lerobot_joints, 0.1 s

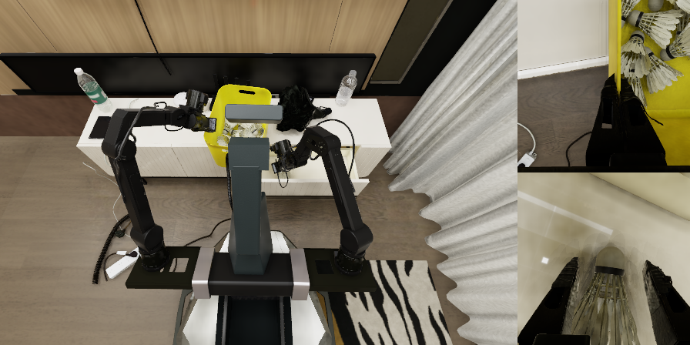R joints 30 127 -63 -27 -22 -2, 409 -125 -84, 50 9 -86, 35 -93 11, 53. L joints -29 91 -75 13 18 -8, 431 183 180, 56 -13 -82, -15 -99 5, 3. Camera -198 -29 950, 48 1 -88, 2 -100 0
{"right_j1.pos": 29.6, "right_j2.pos": 127.0, "right_j3.pos": -62.7, "right_j4.pos": -27.5, "right_j5.pos": -22.2, "right_j6.pos": -2.3, "right_grip.pos": 53, "left_j1.pos": -29.0, "left_j2.pos": 90.5, "left_j3.pos": -74.6, "left_j4.pos": 12.7, "left_j5.pos": 18.3, "left_j6.pos": -8.3, "left_grip.pos": 3}

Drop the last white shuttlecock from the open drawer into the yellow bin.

{"right_j1.pos": 29.3, "right_j2.pos": 128.5, "right_j3.pos": -63.0, "right_j4.pos": -28.8, "right_j5.pos": -22.0, "right_j6.pos": -2.5, "right_grip.pos": 53, "left_j1.pos": -29.0, "left_j2.pos": 90.5, "left_j3.pos": -74.6, "left_j4.pos": 12.7, "left_j5.pos": 18.3, "left_j6.pos": -8.3, "left_grip.pos": 0}
